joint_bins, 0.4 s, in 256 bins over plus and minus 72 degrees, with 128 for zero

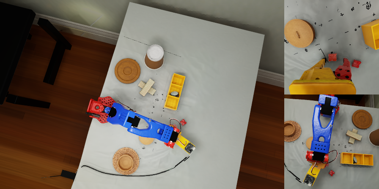R joints 6 32 -14 70 76, 251 -23 26, 4 0 -100, 39 92 1, 41. Camera 136 -7 800, -4 13 -99, 97 26 0

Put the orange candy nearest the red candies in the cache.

126 132 127 127 128 19
